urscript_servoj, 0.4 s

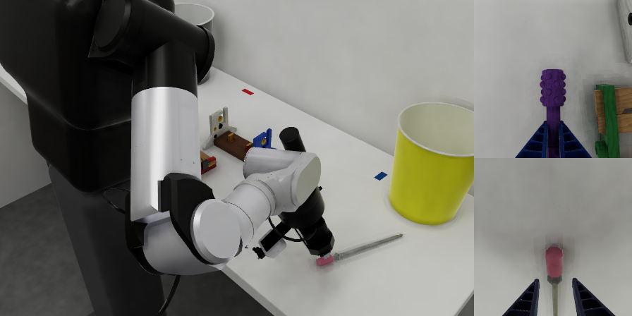R joints 28 -44 -1 -129 -24 66 131, 221 -393 48, 29 -12 -95, 37 93 0, 32. L joints -44 65 -84 -134 16 73 0, 263 199 56, 41 -2 -91, -10 -99 -3, 13. Camera -364 -746 822, 54 56 -62, 72 -70 -1
servoj([0.4827, -0.7643, -0.0139, -2.2445, -0.4188, 1.1480, 2.2946]) # right
rq_move(175) # right
servoj([-0.7758, 1.1399, -1.4637, -2.3365, 0.2874, 1.2698, -0.0071]) # left
rq_move(224) # left

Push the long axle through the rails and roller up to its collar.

rq_move(176) # right
servoj([-0.9616, 1.2286, -1.5194, -2.3464, 0.5944, 0.9492, 0.6623]) # left
rq_move(255) # left
